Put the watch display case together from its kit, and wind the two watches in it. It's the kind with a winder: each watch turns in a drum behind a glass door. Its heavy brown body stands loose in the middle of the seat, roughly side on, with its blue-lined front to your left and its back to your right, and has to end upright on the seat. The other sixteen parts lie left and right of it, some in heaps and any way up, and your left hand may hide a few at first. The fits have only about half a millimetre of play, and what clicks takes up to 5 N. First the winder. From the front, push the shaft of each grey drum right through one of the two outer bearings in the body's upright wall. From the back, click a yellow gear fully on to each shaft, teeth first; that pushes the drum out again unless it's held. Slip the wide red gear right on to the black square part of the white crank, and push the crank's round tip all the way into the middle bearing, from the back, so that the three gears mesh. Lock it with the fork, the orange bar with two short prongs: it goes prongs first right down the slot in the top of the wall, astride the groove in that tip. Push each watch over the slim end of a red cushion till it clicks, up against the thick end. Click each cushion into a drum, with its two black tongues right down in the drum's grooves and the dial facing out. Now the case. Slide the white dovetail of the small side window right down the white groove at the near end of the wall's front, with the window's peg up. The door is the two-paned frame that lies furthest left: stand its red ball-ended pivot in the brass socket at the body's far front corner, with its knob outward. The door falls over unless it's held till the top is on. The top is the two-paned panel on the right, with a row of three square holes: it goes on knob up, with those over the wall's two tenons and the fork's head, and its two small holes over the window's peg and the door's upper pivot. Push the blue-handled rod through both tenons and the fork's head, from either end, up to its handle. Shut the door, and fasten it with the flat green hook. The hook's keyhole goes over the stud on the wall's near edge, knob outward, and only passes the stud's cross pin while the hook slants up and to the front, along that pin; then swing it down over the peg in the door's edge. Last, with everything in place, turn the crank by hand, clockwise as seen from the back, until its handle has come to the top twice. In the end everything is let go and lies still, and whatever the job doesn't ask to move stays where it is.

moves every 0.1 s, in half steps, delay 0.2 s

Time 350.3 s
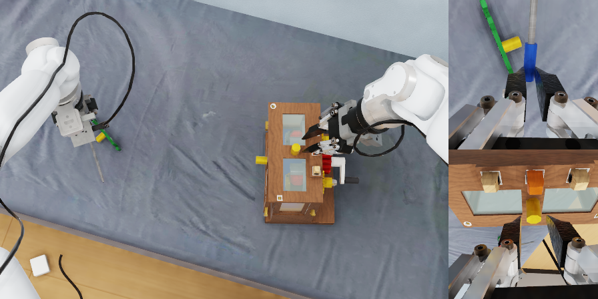C571 R540792352449586501498500400025e613682282 L428836378502600504407503465011e410707305

R500498500497504505500 L511492493498492500491
R502498500494510510500 L521484486496486499491
R504498501492518517500 L540472478493478498491
R506498500491522521500 L546466472493472498491
R508498500491524523500 L556462469493470496491
R508498500490524525500 L557460465491468496491
R506500500494516516500 L540470478495480497491
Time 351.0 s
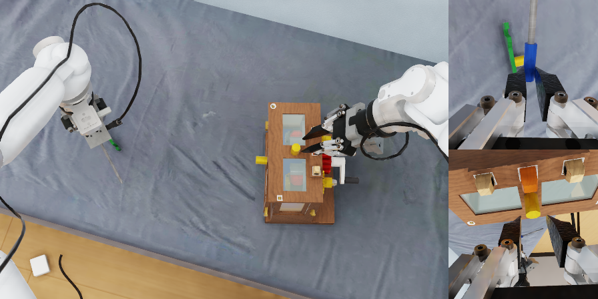C571 R540791352437577503484491402025e617687279 L437830372502600499417501445011e408705304

R506500500494518516500 L540472478495480497491
R503494503491522523500 L544468470491470498491
R506500499492516517500 L540474479493480498491
R508502498492516517500 L542474479495480497491
R502494501491522521500 L545470468493470498491
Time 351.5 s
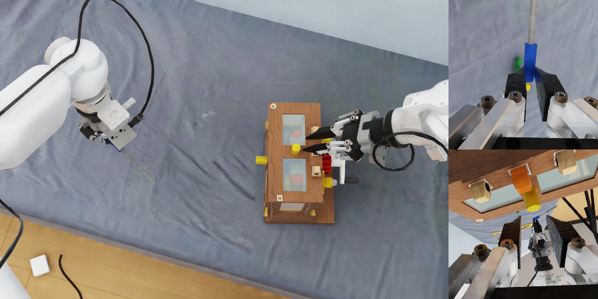C571 R541790352426567509472482406025e622693273 L446823365504600493430498428011e405704303

R508502500493518514500 L539476476495480497491
R506502499494518516500 L537476476493480498491
R500494500491522523500 L545472468491470498491
R505502497492516517500 L539478476493480498491
R505502497492516517500 L539478474493480498491
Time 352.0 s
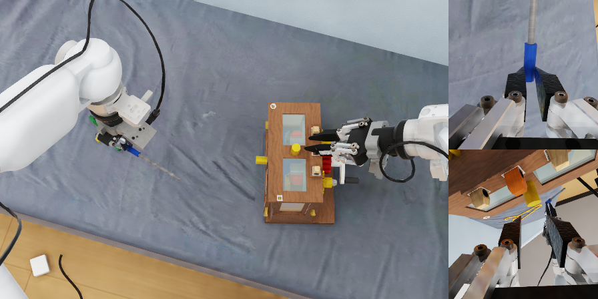C571 R542789352418554519460468414025e626699267 L458816358508599489451494413011e404703302

R503492503491522523500 L545474468491470498491
R506502499493516514500 L539480474495482497491
R505504497493516514500 L537482474493480498491
R502492501491522523500 L545478466491468498491
R505500497494516516500 L537482474495480497491
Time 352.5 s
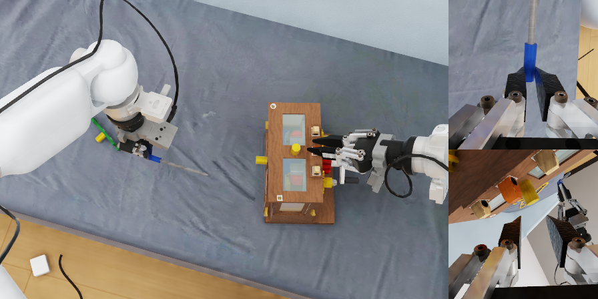C571 R543788352414543528453456423025e629704261 L467811352512598485470489405011e404703301

R505504495491516515500 L538484472493482498491
R504494501489522521500 L545480466491470498491
R507498496486526524500 L562476460491466496491
R508500492484528525500 L561476458489464497491
R508496492484526525500e513528453 L560480458489464497491
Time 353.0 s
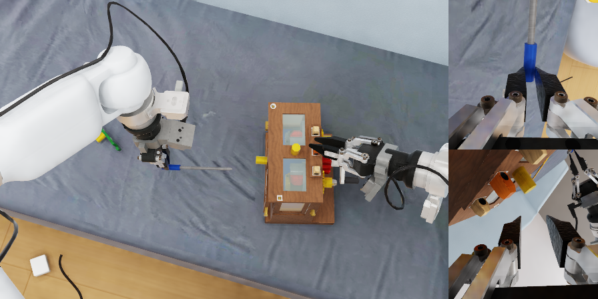C571 R544787352414530541450441437025e632709254 L479806345518597482495483402010e404699302

R510498489483526523500 L547480465492468502491
R512498491481526521500 L543480464493464504491e543368557
R509496487479524522500 L545480460490464502491e543402541
R511494487477524522500 L547484459490466502491
R511496485476524520500 L551488458490466501491
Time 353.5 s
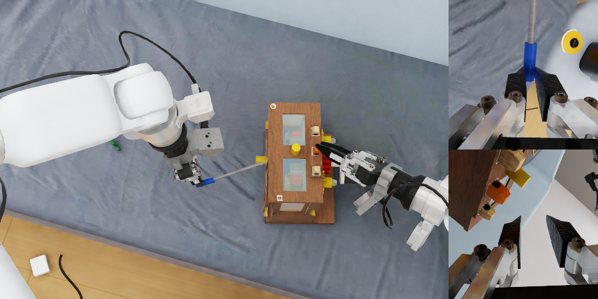C571 R547786351420521555451424458025e635714244 L494802336528594481525474407010e408682310

R513496484476524520500 L557490455489466499491
R510494483476522520500 L557490455489466499491e513494509
R512494481476522519500 L560490454489468497491e517496510
R514494480476522519500 L559492456491468496491
R514494476474520521500 L559496456489466499491
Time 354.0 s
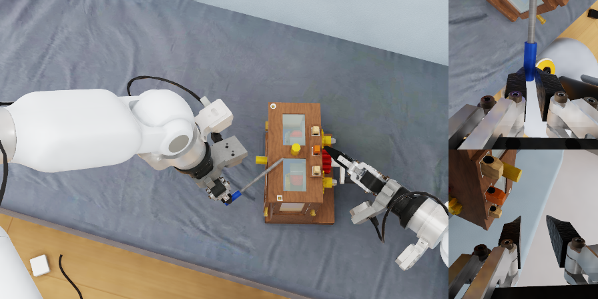C571 R551784348430521569462408489025e639714234 L509798326535592483556465425010e414676314

R516496473474520521500 L562496451489466497491e524504514
R517498469474520519500e512494451 L564496453489466497491e527504516
R516498465472518520500e512492450 L556500453489466499491
R517498461472518521500 L560500452489466497491
R519498460472518521500 L561500449489468497491
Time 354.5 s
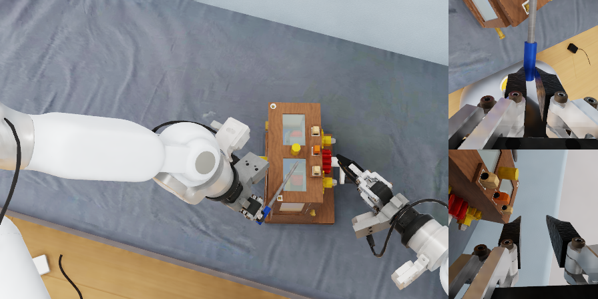C571 R555784343439525575478404514025e642712225 L522798318541590488575459448010e418678317

R517504461470516520500 L562500451489466497491
R515502463472514520500 L562502451489466497491
R510502466472514521500 L558504452489468497491e516566500
R507506469470514522500 L557504455491470496491e513574495
R503506470471510524500 L549502459490474494491
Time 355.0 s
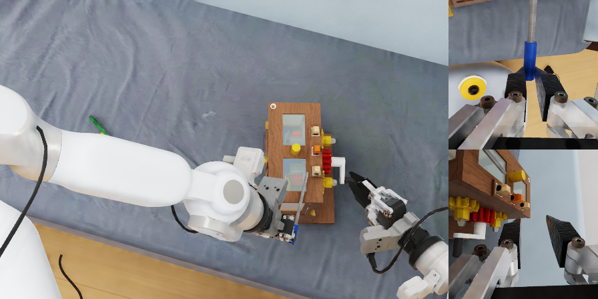C571 R560784334445534577500409540025e645708216 L537798309546589495586454479011e424685319

R503506472473510523500 L540500463491482496491
R509506471473510523500 L527500485493488498491
R510504466471508524500 L520500499498490499491e497544486
R516502465473506523500 L511500520500494500491e485544481
R519498468479504522500 L506500523
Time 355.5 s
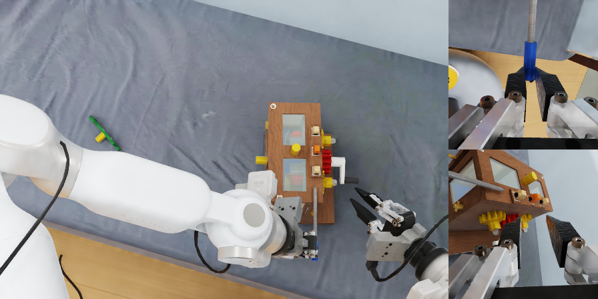C571 R561786327444541572524425561025e646704211 L546799303548588498588452497011e428697319

R515500478485502514500 L503500526
R516502482488500509500 L499500513
R513498484490500509500 Le486524485
R516498490494502508500 Le485528483
R514498490494500508500e498498486
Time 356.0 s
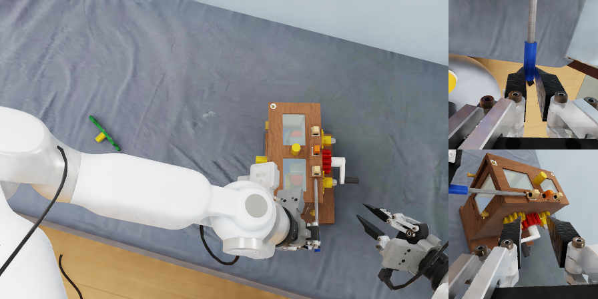C571 R565785320439543566537441572025e647700206 L547799307548588499588452498011e426702317

R510502491495500505500
R510502491495500503500
R509502487493500506500 Le491520488
R512500491495500505500 Le490524486
R509502496
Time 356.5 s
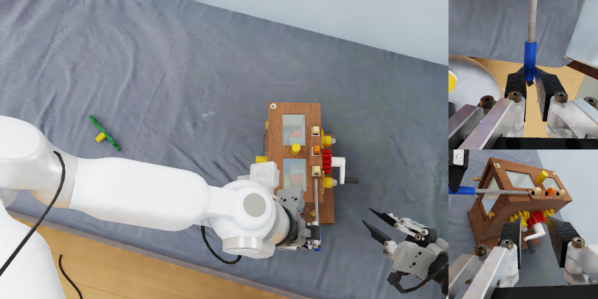C571 R566785317437543565540446574025e647699204 L547799307548588499588452499011e425705315

R503502497
hold
hold
hold
hold
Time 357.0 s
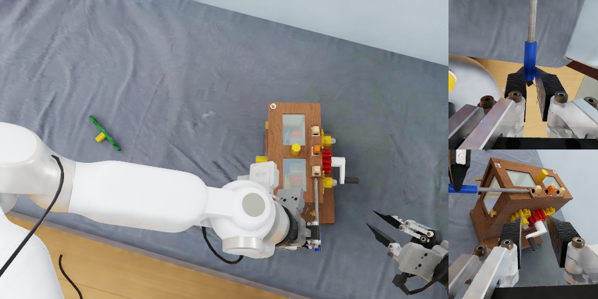C571 R568785317436542564541448575025e647698203 L547799306548588499588452499011e424707314

hold
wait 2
L500498502500500498508
L501498506497500497500
L502498508
L501500510
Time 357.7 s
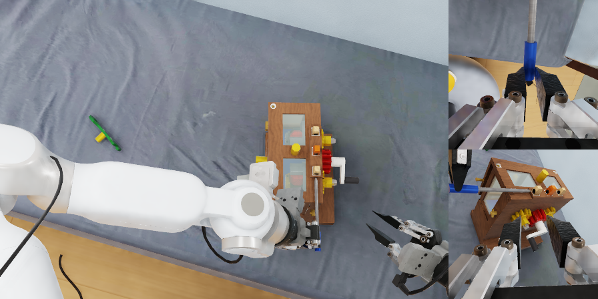C571 R568785316436542564541448575025e647698203 L547799306549587498587451499011e423708313

L500500506e493516489
L500500508e493520487
L500502506
L500502508
L500502508
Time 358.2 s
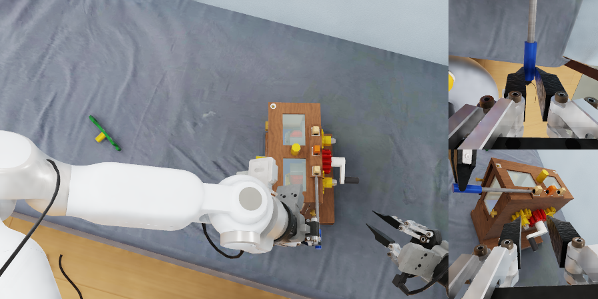C571 R568785316436542564541448575025e647698203 L547798308550587497587450500011e422710312

L500502508
L500500508e496512493
L501500510e496514491
L501500512
L500500515
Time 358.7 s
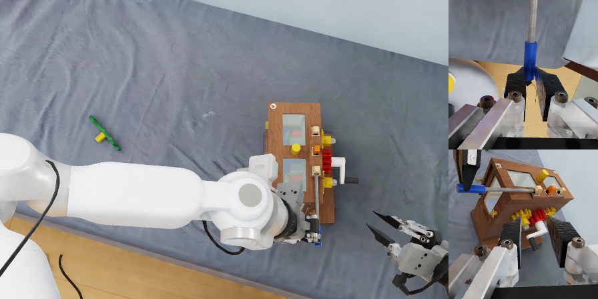C571 R568785316436542564541448575025e647698203 L547799309549587497587451499011e422711311

L500500516
L501500518
L500500516e499510494
L502500508e499510494
hold
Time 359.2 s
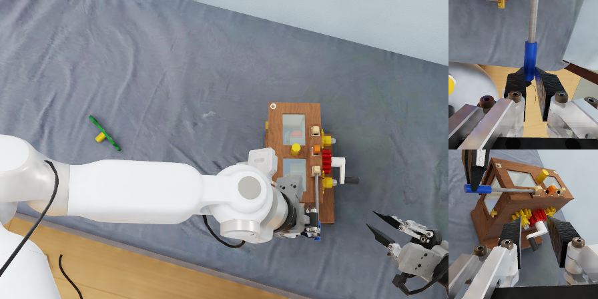C571 R568785316436542564541448575025e647698203 L547799312549587497587451499011e422712310

hold
hold
L500500508
L500502516
L500500523
L501500527
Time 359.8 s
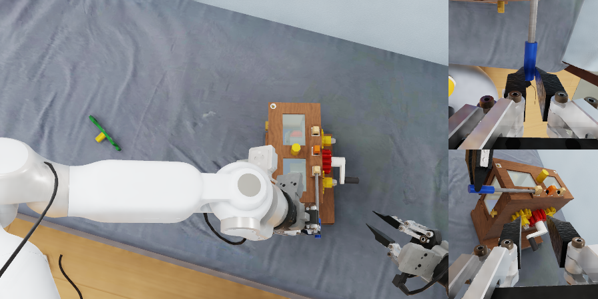C571 R568785316436542564541448575025e647698203 L547799313550587497587450500011e422713310

L503498528e500510494
L503498528e500514494
L503500526
L501500527
L501500527
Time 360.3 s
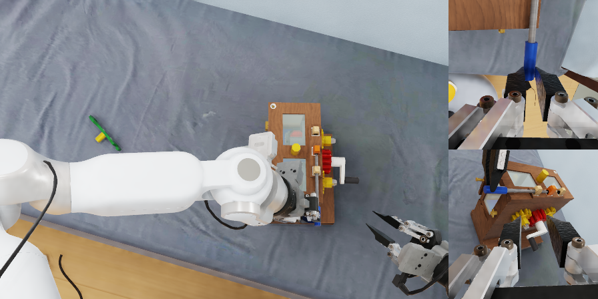C571 R568785316436542564541448575025e647698203 L547799319549587497587451500011e422714309

L501498529
L501498529e503510495
L502498531e503512495
L503500528
L501500527
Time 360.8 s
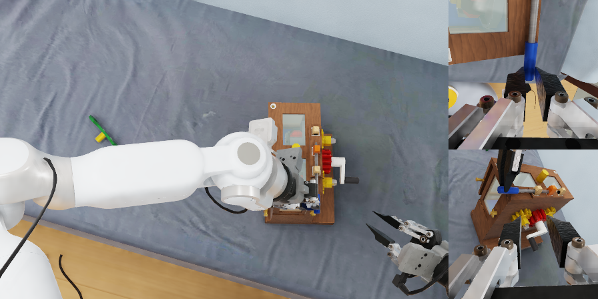C571 R568785316436542564541448575025e647698203 L547799326550587497587450500011e423714310

L500500516
L501498518
L501500518e501510496
L501500520e502514493
L500500516
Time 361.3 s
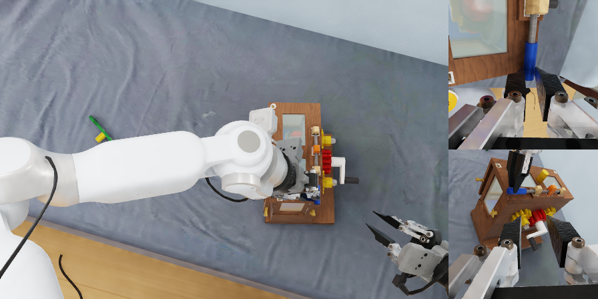C571 R568785316436542564541448575025e647698203 L548799330549587497587450499011e424715310

L500500515
L501500518
L500500523
L499500521
L499500521e499506496
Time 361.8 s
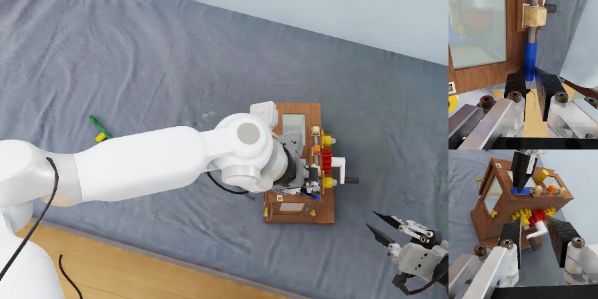C571 R568785316436542564541448575025e647698203 L548799331549587496587450499011e425717309

L498500517e499506496
hold
hold
hold
L499500502502500500514
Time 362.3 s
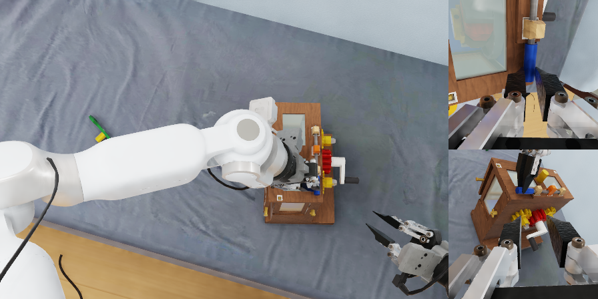C571 R568785316436542564541448575025e647698203 L548799333550587497587450500011e425718309

L499500502502500500510
L500500498500500500507
hold
hold
hold
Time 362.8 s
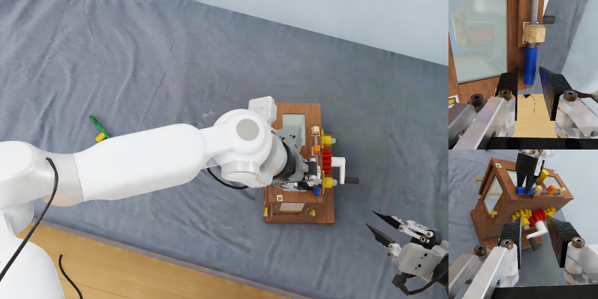C571 R568785316436542564541448575025e647698203 L548799334550587498587450499021e424717309

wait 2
L490482501
L480466501
L470458514504496501500
L464462520507494502500
L452480529509488504500e464500478
L442492541512482507500e464506472
L455502528508486506500
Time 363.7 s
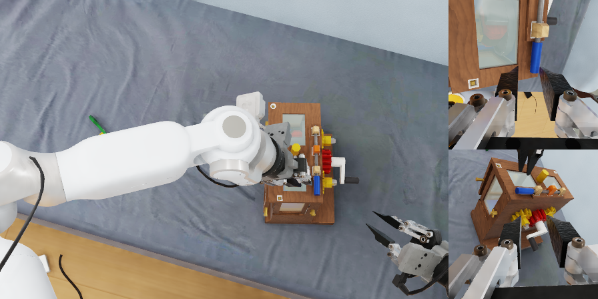C571 R568785316436542564541448575025e647698203 L541793336548588502588452501021e419714307

L457502527510486506500
L445504537512482507500
L436508539513480509500
L458506523507488504500
L459510519507488504500
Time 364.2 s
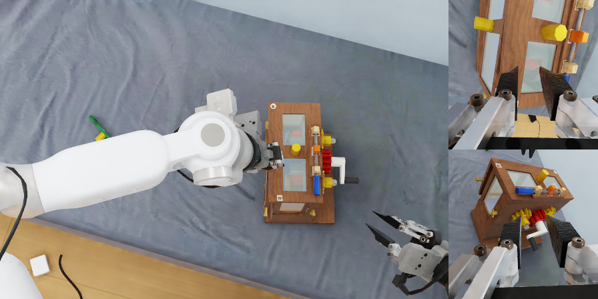C571 R568785316436542564541448575025e647698203 L527793345541590517590457510021e412714303

L445514528510484508500
L434518531513480511500
L457512519508488506500e485510481
L458516513508490506500e486512477
L444520523510484508500
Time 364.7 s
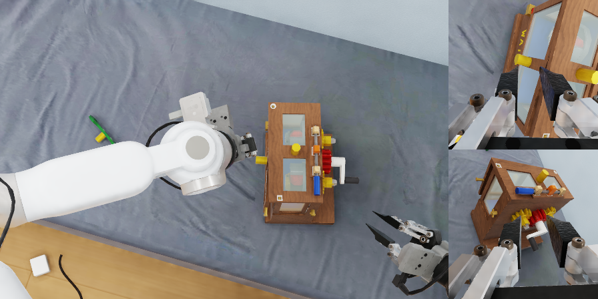C571 R568785316436542564541448575025e647698203 L514797352531590531591462519021e406713298

L434526523511480510500
L456518515508488506500
L457522511508488506500
L445526520512484507500
L432534517511482510500
